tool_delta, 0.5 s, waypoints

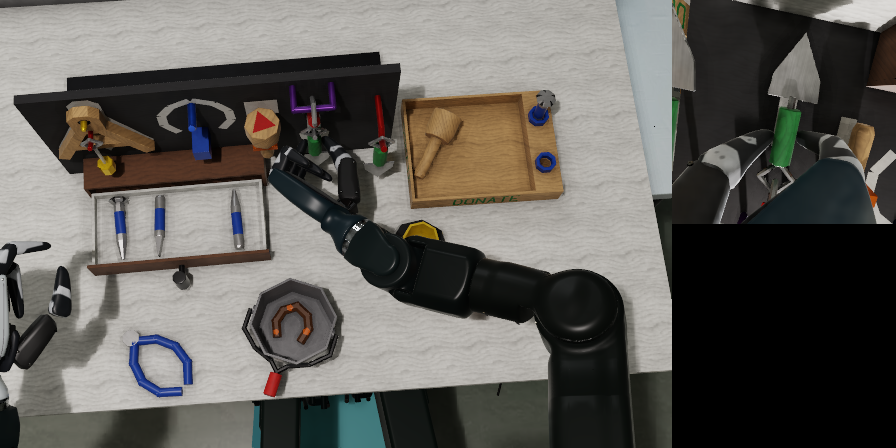R -28 1104 466, -4 26 96, -98 20 -9, 17, tips -7 74 199, 0 110 196, -12 80 139, -35 88 135, -57 99 133. L -326 989 272, 67 35 66, -40 -58 71, 24, tips -16 84 185, -7 162 173, 5 111 123, 28 117 119, 51 127 115. Camera 1231, 0 95 30, 100 0 0

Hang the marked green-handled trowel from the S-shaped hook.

R500503497500500500522t501493502i500505502r500500500 L500500500500500500505t500501500i500499500
